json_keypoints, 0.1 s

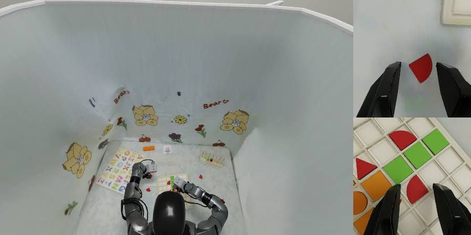R 285 -26 23, 37 50 -79, 86 -50 8, 33. L 352 178 13, 7 -32 -94, -98 -18 -1, 38. Camera -47 -3 1096, 66 1 -75, 3 -100 2
{"right": {"points": [241.4, -85.1, 117.2, 262.2, -12.2, 20.5, 308.1, -39.1, 24.8]}, "left": {"points": [343.4, 216.3, 125.8, 323.9, 172.4, 12.2, 380.6, 182.8, 13.0]}}

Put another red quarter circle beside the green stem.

{"right": {"points": [241.8, -86.5, 114.5, 259.4, -12.5, 17.2, 310.0, -41.9, 21.7]}, "left": {"points": [341.9, 219.0, 124.5, 331.3, 175.9, 11.4, 368.3, 183.0, 11.6]}}
